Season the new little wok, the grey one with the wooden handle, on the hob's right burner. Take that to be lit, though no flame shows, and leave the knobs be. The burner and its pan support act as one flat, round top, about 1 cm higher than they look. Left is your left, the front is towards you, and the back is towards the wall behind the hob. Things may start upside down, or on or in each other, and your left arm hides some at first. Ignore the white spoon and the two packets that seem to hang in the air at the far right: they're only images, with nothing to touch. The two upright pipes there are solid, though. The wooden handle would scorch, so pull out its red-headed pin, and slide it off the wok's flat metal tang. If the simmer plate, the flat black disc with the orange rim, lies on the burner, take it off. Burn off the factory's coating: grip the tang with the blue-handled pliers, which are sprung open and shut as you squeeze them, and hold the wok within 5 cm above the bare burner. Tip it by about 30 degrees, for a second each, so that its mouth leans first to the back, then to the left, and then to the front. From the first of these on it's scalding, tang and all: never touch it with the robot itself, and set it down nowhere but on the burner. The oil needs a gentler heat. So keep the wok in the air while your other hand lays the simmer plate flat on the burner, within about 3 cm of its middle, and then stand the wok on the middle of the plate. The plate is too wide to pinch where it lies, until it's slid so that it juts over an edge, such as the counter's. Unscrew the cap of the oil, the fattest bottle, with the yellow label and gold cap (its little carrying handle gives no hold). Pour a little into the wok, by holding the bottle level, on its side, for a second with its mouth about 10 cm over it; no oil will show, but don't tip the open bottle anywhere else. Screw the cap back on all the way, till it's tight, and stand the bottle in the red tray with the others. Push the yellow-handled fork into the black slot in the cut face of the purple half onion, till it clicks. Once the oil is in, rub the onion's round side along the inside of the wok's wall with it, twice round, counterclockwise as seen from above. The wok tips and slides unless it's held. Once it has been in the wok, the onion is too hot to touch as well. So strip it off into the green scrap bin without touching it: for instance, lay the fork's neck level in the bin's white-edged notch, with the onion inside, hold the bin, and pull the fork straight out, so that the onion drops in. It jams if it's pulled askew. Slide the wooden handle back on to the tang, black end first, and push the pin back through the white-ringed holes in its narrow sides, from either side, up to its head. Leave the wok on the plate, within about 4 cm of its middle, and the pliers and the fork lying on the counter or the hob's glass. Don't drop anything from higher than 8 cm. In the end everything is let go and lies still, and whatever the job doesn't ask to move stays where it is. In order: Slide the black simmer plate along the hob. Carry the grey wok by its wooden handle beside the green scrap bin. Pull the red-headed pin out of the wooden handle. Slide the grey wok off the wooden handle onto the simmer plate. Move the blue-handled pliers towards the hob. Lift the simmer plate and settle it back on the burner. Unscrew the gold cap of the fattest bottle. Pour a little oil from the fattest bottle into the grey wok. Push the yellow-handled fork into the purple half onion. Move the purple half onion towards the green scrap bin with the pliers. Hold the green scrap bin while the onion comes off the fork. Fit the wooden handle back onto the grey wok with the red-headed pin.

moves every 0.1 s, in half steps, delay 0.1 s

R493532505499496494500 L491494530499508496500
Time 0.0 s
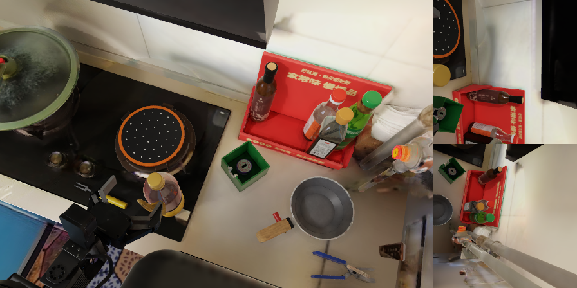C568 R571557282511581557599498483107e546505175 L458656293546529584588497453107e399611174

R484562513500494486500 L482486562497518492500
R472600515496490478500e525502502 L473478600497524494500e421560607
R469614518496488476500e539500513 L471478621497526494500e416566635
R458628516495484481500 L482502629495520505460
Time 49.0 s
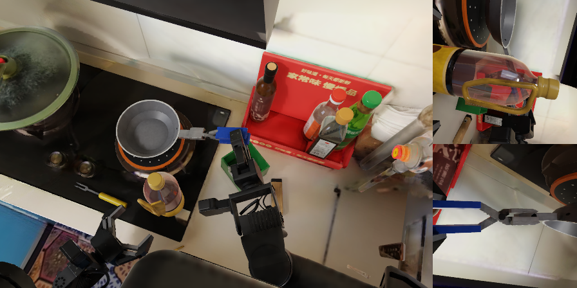C568 R508676328481513597466406505036e575639224 L450698284568506573573488433106e404636194

R496500499 L510502510516504511500e489512530
L500500510e481502520
L502500500
hold
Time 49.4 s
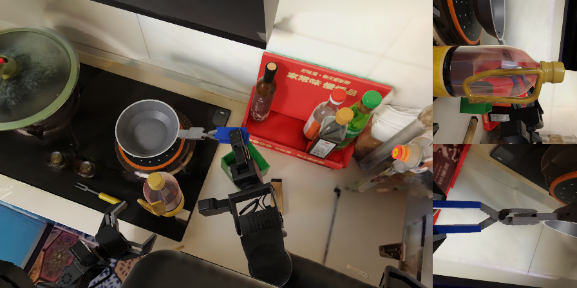C568 R508676328481512597466406505036e575639224 L452699286570504571571500430107e404640199

hold
hold
R498512498
R500524498
R502532498
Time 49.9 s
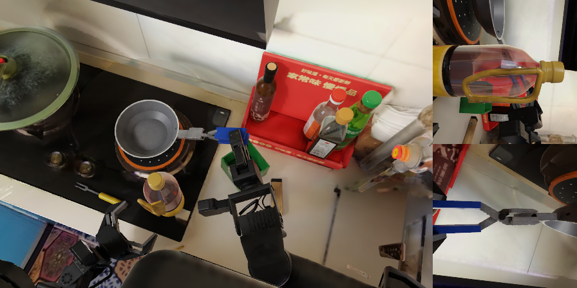C568 R508677328481512597466406505036e574640223 L452699286570504571571500430107e404640199

R502532500
R498512502497500494514
R496494503496500487510
R494488503497498484519
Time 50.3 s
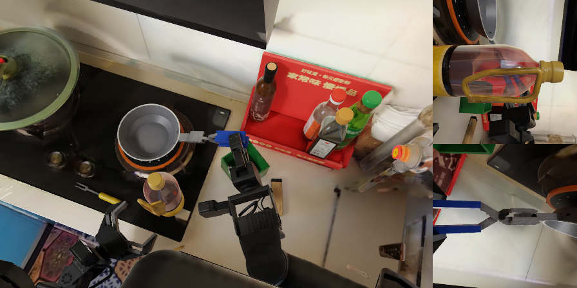C568 R508680328481514597464407506041e573640223 L452699286570504571571500430107e404640199

R492490503498498486511
R495494505498500488506
R494496503498500488500e500486524
R520494497497500492500e523480514
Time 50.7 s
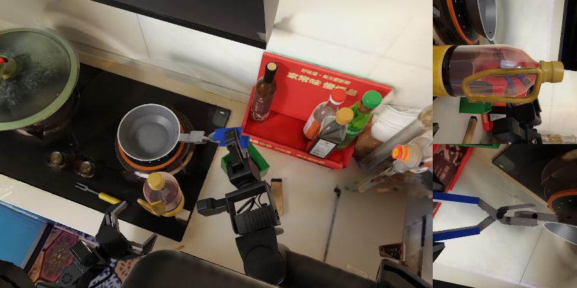C568 R507678329482517597456411507057e574638227 L452699286570504571571500430107e404640199

R541486493
R557482498497504496460
R554482505495508495460
R533462537487522486460
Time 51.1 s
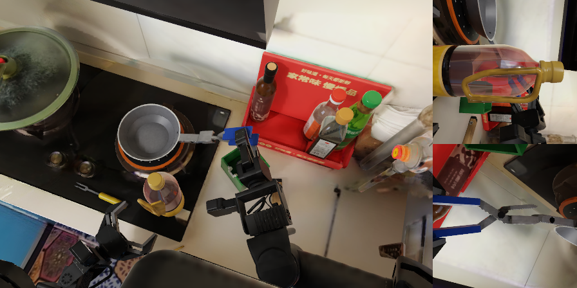C568 R514675328484519597453412509039e579634229 L452699286570504571571500430107e404640199

R520448566479536475470
R493442564475530474470e451438612
R492458548468522477470e461426600
R488494502459502485490
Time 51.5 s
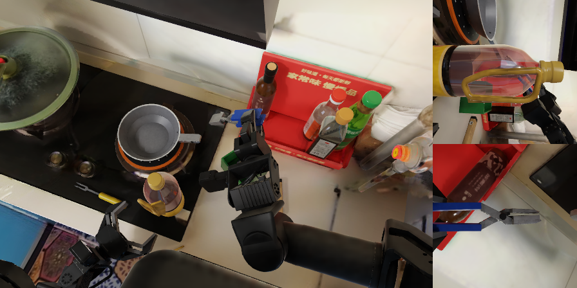C568 R517668337509538592446424536031e575626242 L452699286570504571571500430107e404640199

R484520466454486494490
R489546437449480499490
R492546432452478502490
R489548429452478504490
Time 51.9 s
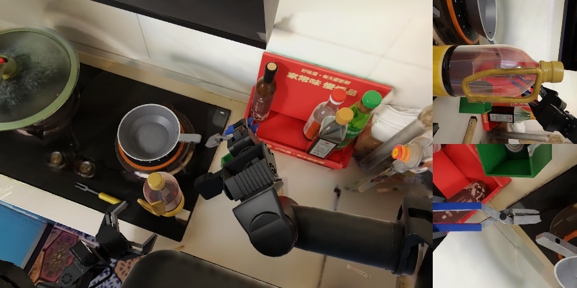C568 R513674330502566575439442553031e579617247 L452699286570504571571500430107e404640199

R492550430452478502490e533464500
R490548431452478502490e522462508
R492546434454478502490
R494550432452478502490
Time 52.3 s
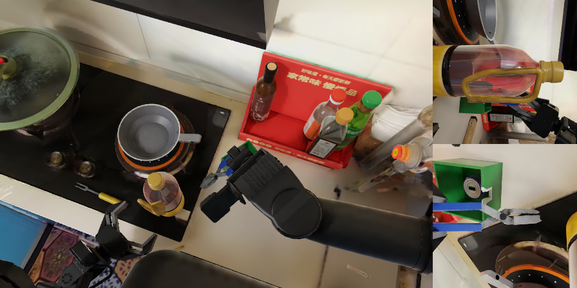C568 R509684314489588546430460560031e584611247 L452699286570504571571500430107e404640199

R494550434452478502490
R494550434452478502490
R492552432451478500490e470488528
R492552432449478501490e459492532
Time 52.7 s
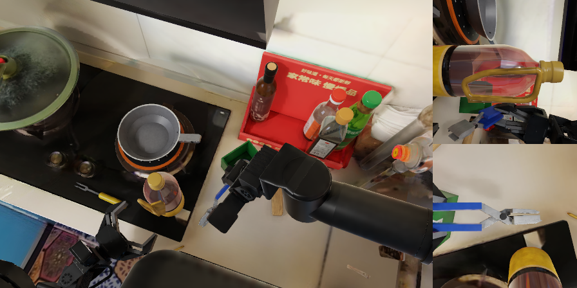C568 R506694299480598510421478558031e583610249 L452699286570504571571500430107e404640199

R492552432451478500490
R495556438455480500490
R493560438458482501490
R497560460473490499490
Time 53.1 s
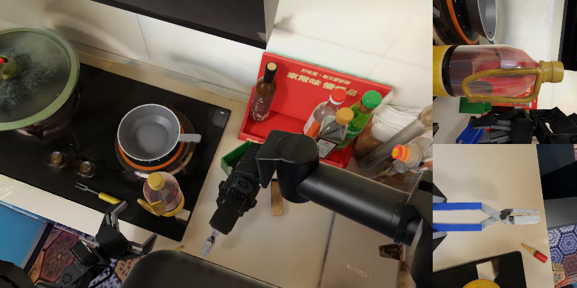C568 R503704286479594475413494549031e573612254 L452699286570504571571500430107e404640199

R502558479487496498490
R504552487494498499490
R507550493
R505532495498500498540
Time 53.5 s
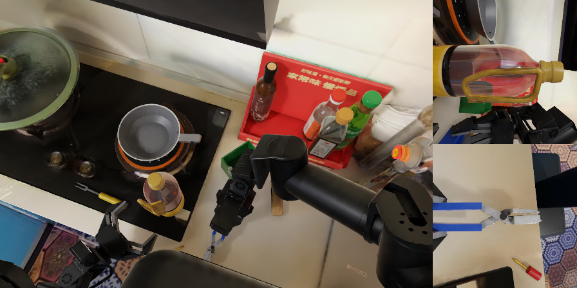C568 R502714282480592466411497546031e564617254 L452699286570504571571500430107e404640199

R505514495497500496540
R506504497500500498540
R506502497500500498533
R506504497500500498520
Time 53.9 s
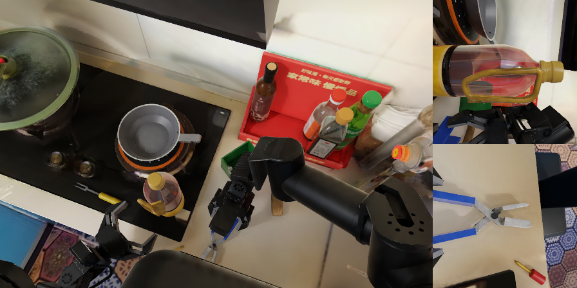C568 R502716282480592466411498546074e561619254 L452699286570504571571500430107e404640199

R508504499500500498512
R508504497
R508504497
R508504497
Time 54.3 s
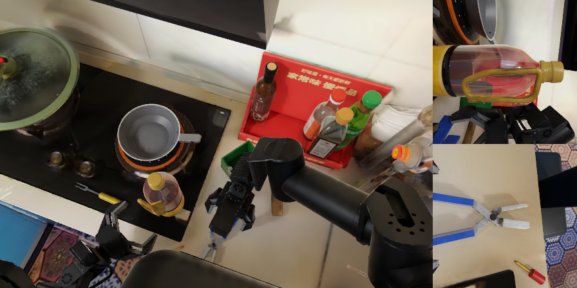C568 R502716282480592466411497546090e562619254 L452699286570504571571500430107e404640199

R508504499
R508504499
R508504499
R508502497
R508502497
R512476508
R518450519
R515426530496504503500
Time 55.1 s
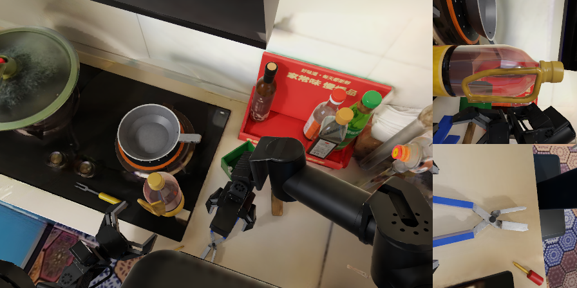C568 R503713282480592465411498545090e563618254 L452699286570504571571500430107e404640199

R511418529491508508500
R494416521480520524500
R478416516470530538500
R476420514465536541500
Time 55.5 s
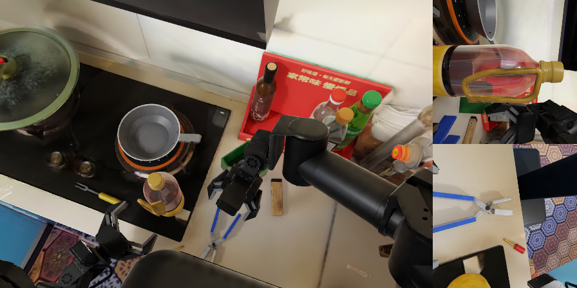C568 R501696287465584458416492554090e568613255 L452699286570504571571500430107e404640199

R475422510463534541500
R462424515465540535475
R449428519468546528475
R428434527474552515481
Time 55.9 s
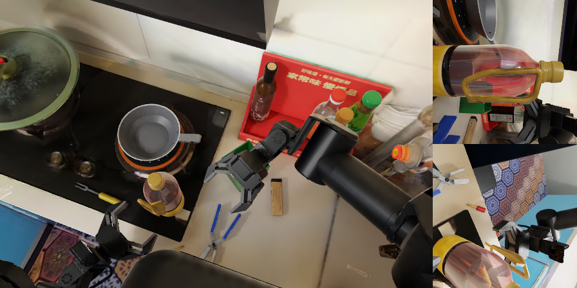C568 R493679290433559455438489578077e572616252 L452699286570504571571500430107e404640199

R416444533478558502500e535464502
R417450527483558495500e536454506
R432460518488556488500
R451468500492558489500
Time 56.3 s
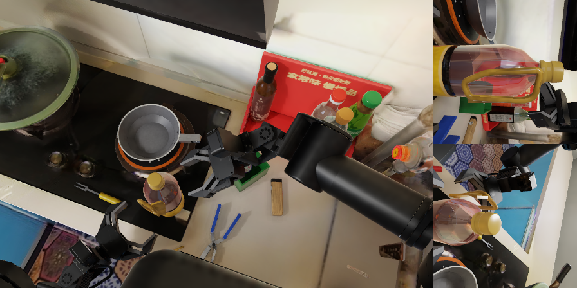C568 R477669298417553482479501598065e579611251 L452699286570504571571500430107e404640199

R465468488494558491500
R482472479497558492500
R483474473497558492500e521506480
R486478468497560492500e505518485
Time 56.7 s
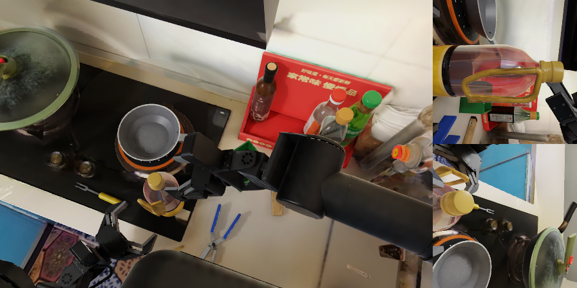C568 R470663298421559518525503597065e584610247 L452699286570504571571500430107e404640199

R484478468499560492500
R482478467497558494500
R478478465497558496500
R479482471497546496500
